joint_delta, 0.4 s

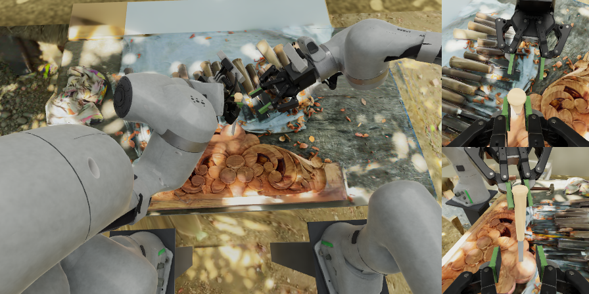R joints 106 -65 -101 -136 3 129 -103, 402 -56 198, -36 86 -35, 93 37 -4, 50. L joints -29 -21 -11 -158 -91 163 101, 380 13 240, 35 -60 -71, -84 -54 4, 21. Camera 28 67 862, 34 -2 -94, -5 -100 0

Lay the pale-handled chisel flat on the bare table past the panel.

R536468486538492465471499 L492472502483442498578479
